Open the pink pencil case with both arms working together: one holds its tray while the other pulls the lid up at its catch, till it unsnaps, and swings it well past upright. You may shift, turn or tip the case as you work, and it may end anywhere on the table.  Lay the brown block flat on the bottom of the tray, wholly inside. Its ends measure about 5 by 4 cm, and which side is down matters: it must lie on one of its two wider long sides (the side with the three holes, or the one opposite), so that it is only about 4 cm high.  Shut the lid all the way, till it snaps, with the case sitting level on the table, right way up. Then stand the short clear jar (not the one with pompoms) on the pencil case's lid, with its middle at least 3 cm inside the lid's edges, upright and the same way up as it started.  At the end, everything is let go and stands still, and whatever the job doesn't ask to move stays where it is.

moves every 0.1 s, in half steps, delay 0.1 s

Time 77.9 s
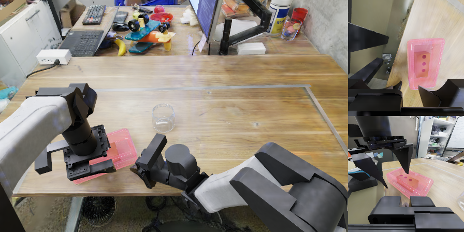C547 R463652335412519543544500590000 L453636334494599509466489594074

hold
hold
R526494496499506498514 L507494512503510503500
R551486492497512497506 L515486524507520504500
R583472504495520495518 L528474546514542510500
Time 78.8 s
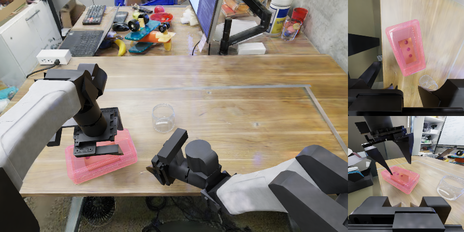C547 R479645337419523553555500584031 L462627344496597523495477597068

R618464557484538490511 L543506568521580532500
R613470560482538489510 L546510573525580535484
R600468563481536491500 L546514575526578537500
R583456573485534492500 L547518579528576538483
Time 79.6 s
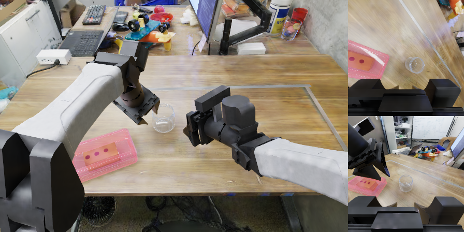C547 R509631360443534575580501560049 L481625363501587549571465561032

R505508512490506500500 L557536580534570545500
R501522502490504500500 L554542577534564545500
R500522502492504500500 L550544574533560543500
R499516506494504501500 L534536564528544536500
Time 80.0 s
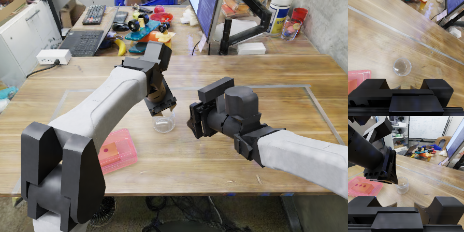C547 R511629362446536576582502557049 L492629372507579561593472525028

R499512506 L522528555524532528500
R499508506 L507518541518518521500
R499500506 L496514532511508513500
R497492505 L492514525508502510500
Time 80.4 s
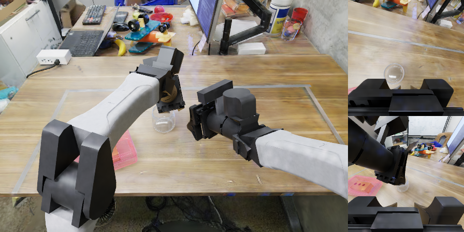C547 R511631362447538575583504556049 L497632376510574566598481506028

R497490505 L493520521504500507500
R498494501 L492524517502498507500
L492524515501498506500
L493524513
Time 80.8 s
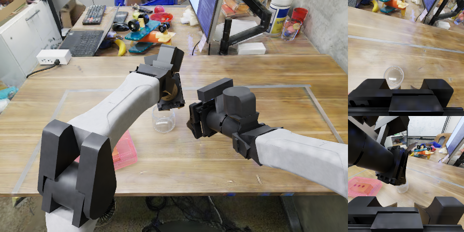C547 R511630363447538576583504556049 L497631378510572568598483504028

L494518509
L495506505
L499494504
L501490502
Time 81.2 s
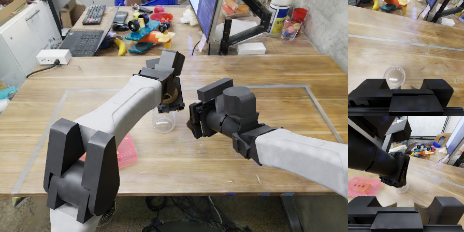C547 R511630363447538576583504556049 L496635379508573567599485504028

L502492500
hold
hold
hold
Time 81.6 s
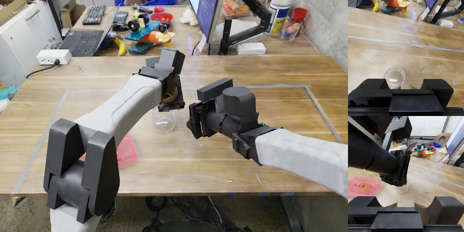C547 R510630363447538576583504556049 L496634379508573568599485504028

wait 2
L499506514
L497514530
L498526541
L493544539
L488550524491500502500
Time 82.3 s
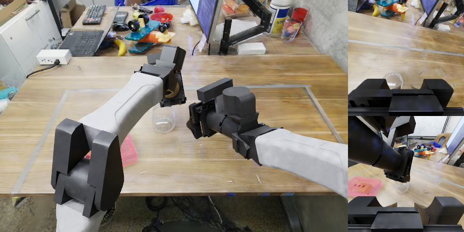C547 R510630363447538576583504556049 L497633385509570571599483504028

L488552514491500502500
L492544506491502502500
L497536505494502501500
L499532506
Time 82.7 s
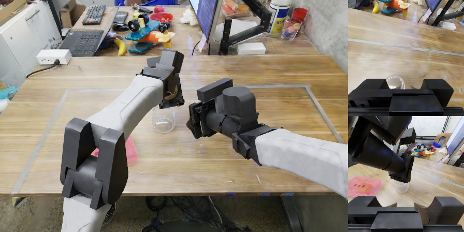C547 R510630363447538576583504556049 L496639388507571570599485505028

L497534505
L496532507
L496534507
L496538507
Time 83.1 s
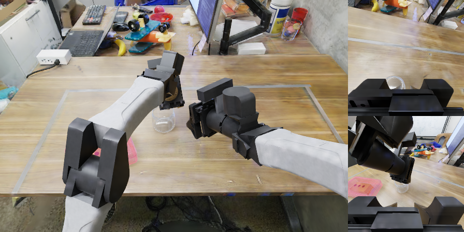C547 R510630363447538576583504556049 L496640388507571570599485505028

L497538503
L496538499494504501500
L497536497494504501500
L497534497494502501500
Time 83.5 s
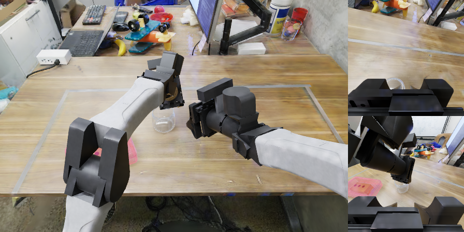C547 R510630363447537576583504556049 L496641390507571570599485505028

L495534497494502501500
L495534495492502500500
L495532495492502500500
L497524495494502501500
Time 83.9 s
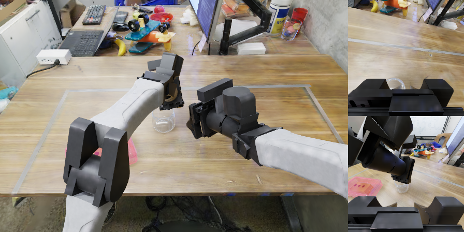C547 R510630363447537576583504556049 L496643390507571570599485505028

L499512496
L501500496
L502494499
L502494499
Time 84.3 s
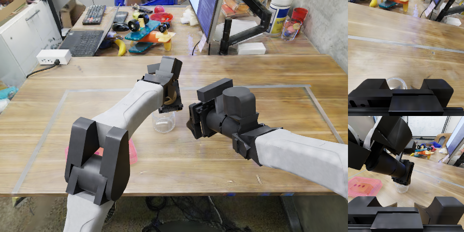C547 R510630363447537576583504556049 L495646389508573568599485505028

L502494499
L500494498
L502494499
L500494498
L500496498
L502496499
L502496499
L500496498
L500496500
L500496500
L500496500
L500496500
L500496500
L500496500500500500472
L500496500500500500472
L500496500500500500484
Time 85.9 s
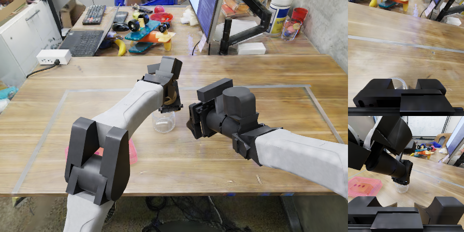C547 R510630363447537576583504556049 L495646389508573568599485505012

L500496500500500500493
L500496500500500500493
L500496500500500500493
L500496500
L500496500
L500496500
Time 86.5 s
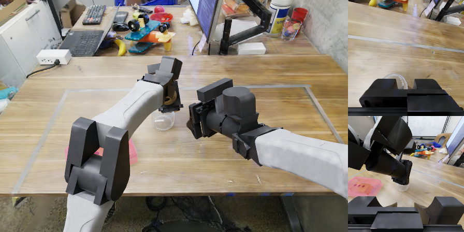C547 R510630363447537576583504556049 L495646389508573568599485504008

L501496502
L501496504
L501496504
L501496504
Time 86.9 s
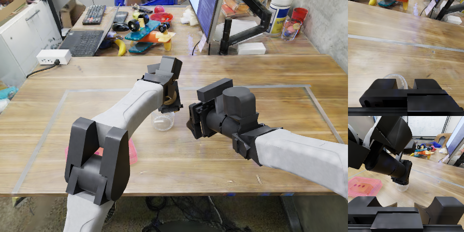C547 R510630363447537576583504556049 L495646388508574567599485505008

L503498505
L503498505
L501498504
L501498504
L501500504
L501500504
L501498504
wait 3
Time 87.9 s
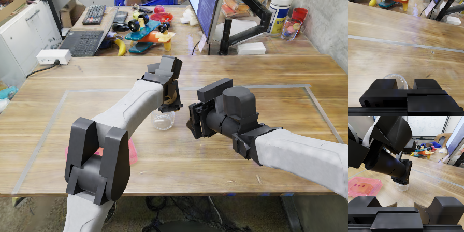C547 R510630363447537576583504556049 L495645389508573567599485504008

hold
hold
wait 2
L500474498
L501444496502500499493
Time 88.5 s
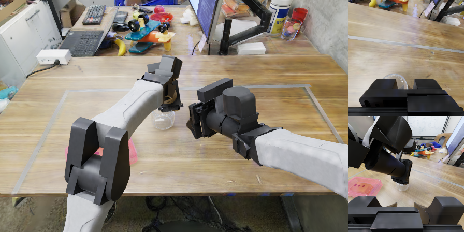C547 R510630363447537576583504556049 L495645389508573568599485504008

L499406485502498499493
L494390472500498500493
L485382449498496501493
L479376435496494501493
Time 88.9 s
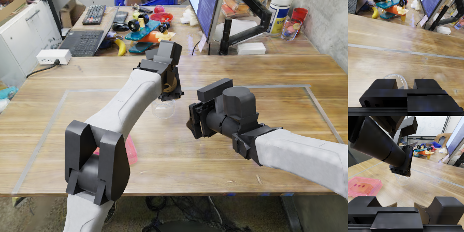C547 R510630363447537576583504556049 L496631391510569572598482503008

L458390410493492502493
L440392397493490502493
L427422392493488502493
L422448403493486502493
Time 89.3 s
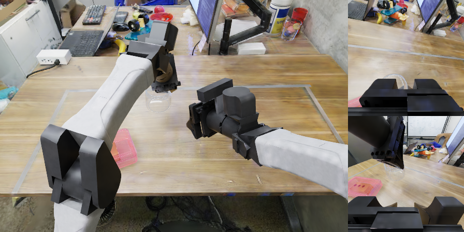C547 R510630363447537576583504556049 L492615381510570571598483504008

L437482436493486502493
L436504452493486502493
L432514451493486502493
L425514435493486502493
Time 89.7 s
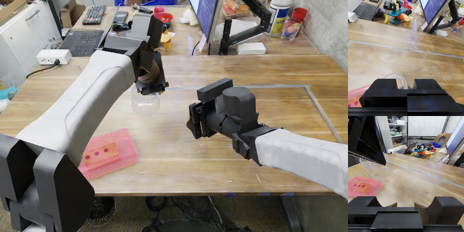C547 R510630363447537576583504556049 L484611370506572569598484507008

L417494435500486500493
L417476443507488498493
L423472451509490498493
L425484453509492498493
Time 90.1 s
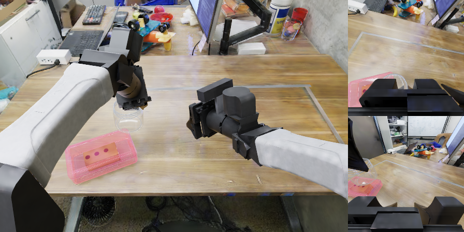C547 R510630363447537576583504556049 L471613360501575567598486515008

L425502453504494499493
L431512453
L437524464502496500493
L446530475
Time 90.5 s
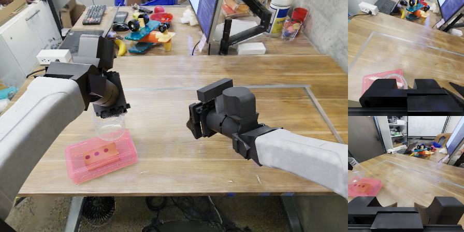C547 R510630363447537576583504556049 L459613354498573568597485519008

L457534481
L464530485502500500493
L472520489
L478514491
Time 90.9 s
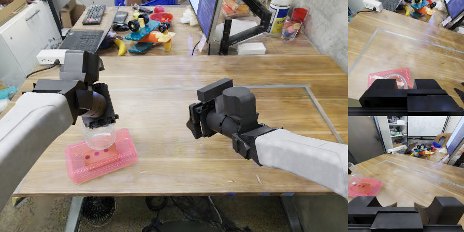C547 R510630363447537576583504556049 L452620351497574567597486521008

L481510491506500499493
L484508490
L486510490
L486510490
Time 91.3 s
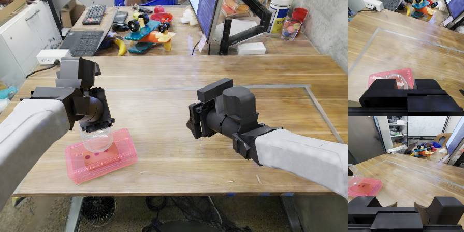C547 R510630363447537576583504556049 L450623351497573568597485520008

L484510488
L487508487
L489504487
L493498488
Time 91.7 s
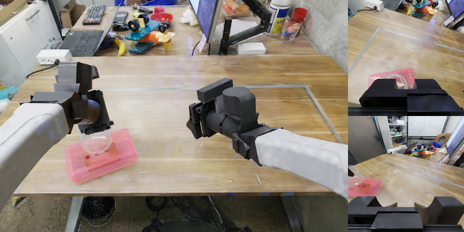C547 R510630363447537576583504556049 L449625351497573568597485520008

L495498488
L495498486
L494498484
L495498486
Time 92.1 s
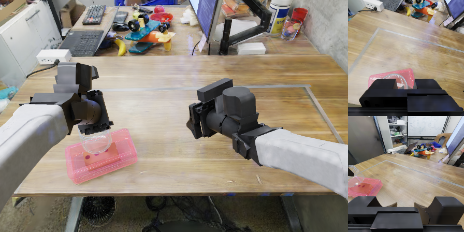C547 R510630363447537576583504556049 L449624351497572569597485520008

L496500493
L499502496
L499506498
L500506498
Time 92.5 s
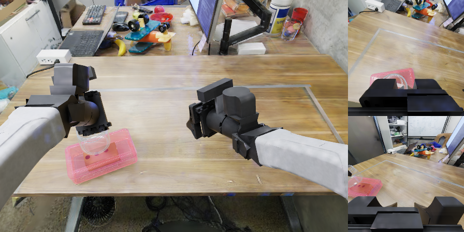C547 R510630363447537576583504556049 L448624350497572569597485520008

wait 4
L500512502
L499520504
L499524506
L498524508
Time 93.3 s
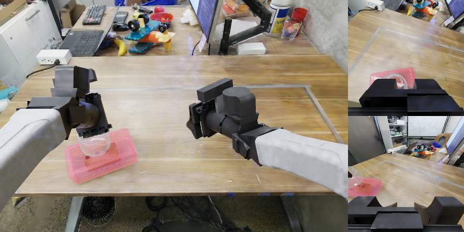C547 R510630363447537576583504556049 L448626349497573569597485520008

L498518510
L500520510
L500522510
L500524508
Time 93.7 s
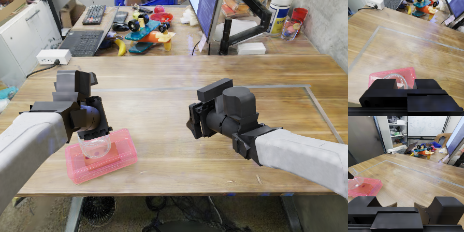C547 R510630363447537576583504556049 L448628350497572569597485520008

L500522508
L500518508
L500514508
L498512508
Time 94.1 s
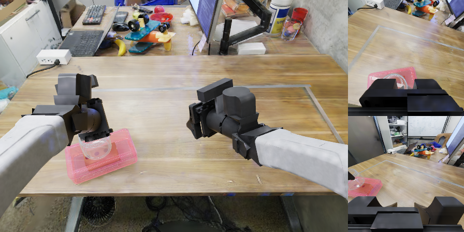C547 R510630363447537576583504556049 L448629350497572570597485520008

L499514506
L499514506
L499512504
L500506502
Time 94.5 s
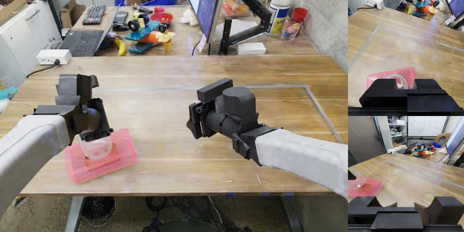C547 R510630363447537576583504556049 L448630351497572569597485520008

hold
hold
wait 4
L500498500500498500521
L500498500500498500521
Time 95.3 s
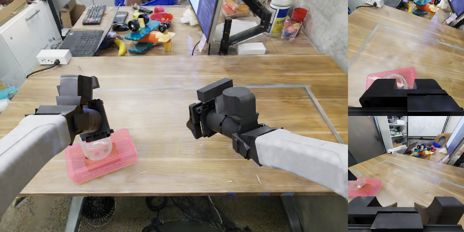C547 R510630363447537576583504556049 L448631351497573569597485520008

L500498500500498500519
hold
hold
hold
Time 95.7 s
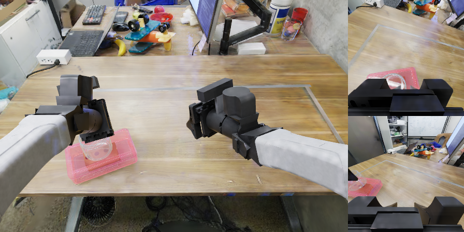C547 R510630363447537576583504556049 L448631351497573569597485520027

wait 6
L501478496
L500458490
L502432467500500500509
L502416441500500500509
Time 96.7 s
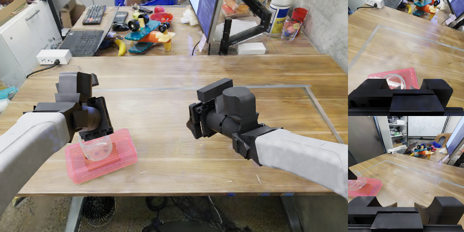C547 R510630363447537576583504556049 L448628351497572569597484521029

L503414410500500500516
L503418394498500500509
L505446413496500501510
L503480435491500502500
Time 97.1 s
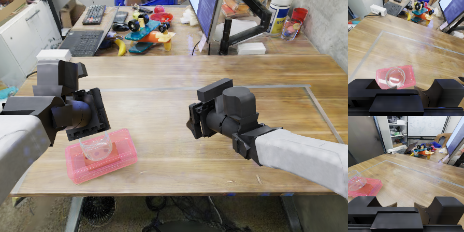C547 R510630363447537576583504556049 L448614341497569572596483520048

L502504455489500502500
L500510465489500502500
L499506471493500502500
L499502477
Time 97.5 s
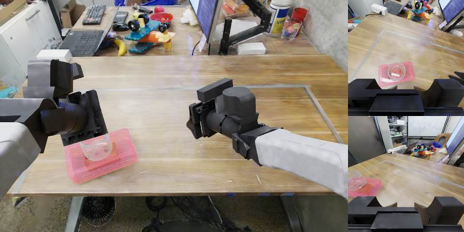C547 R510630363447537576583504556049 L448612336498571570597483520048

L498500481
L500502484
L500504484
L499502485
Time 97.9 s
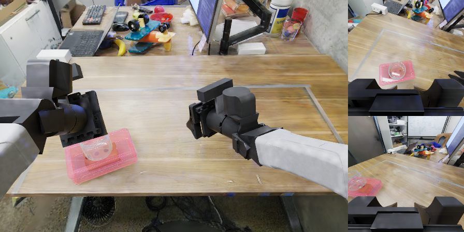C547 R510630363447537576583504556049 L448612335497572570597484520048

L499504485
L498506489
L499510494
L499510496
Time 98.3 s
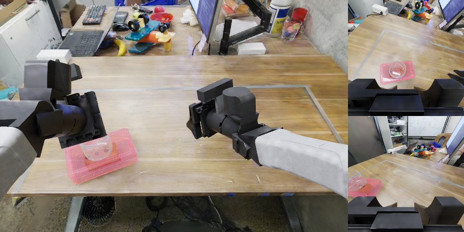C547 R510630363447537576583504556049 L448611334497571570597484520048

L500506498
hold
hold
hold
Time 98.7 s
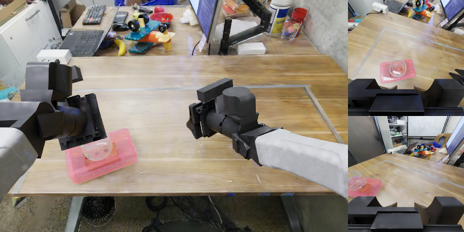C547 R510630363447537576583504556049 L448612333497572569597485521048

hold
hold
hold
hold
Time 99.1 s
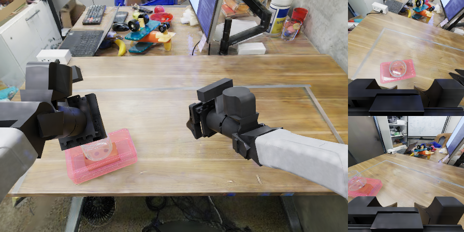C547 R510630363447537576583504556049 L448612333497572569597485521048

hold
hold
hold
hold
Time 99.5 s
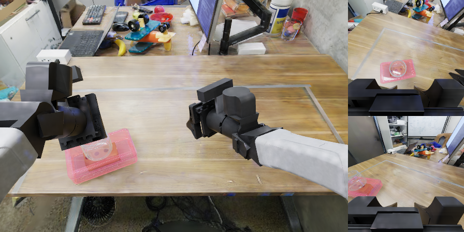C547 R510630363447537576583504556049 L448612333497572569597485521048

hold
hold
hold
hold
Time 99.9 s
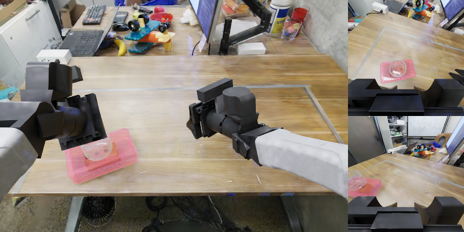C547 R510630363447537576583504556049 L448612333497572569597485521048

done
